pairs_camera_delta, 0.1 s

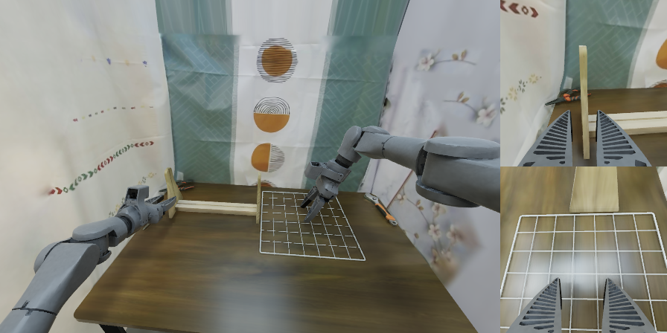R 220 182 801, -40 80 44, 7 -45 89, 77. L -325 127 796, 12 -14 98, 99 8 -11, 44. Base. Camera 594, 1 -87 -50

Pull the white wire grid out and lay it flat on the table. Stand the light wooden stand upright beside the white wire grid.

R: position x=+2 y=-32 z=-19 rotation rx=+0.4 ry=+0.4 rz=+0.1 grip=+3 | L: position x=-6 y=-9 z=-43 rotation rx=+0.1 ry=-0.2 rz=-0.1 grip=+6 | base forward=+0 left=+0 turn_left=+0.0
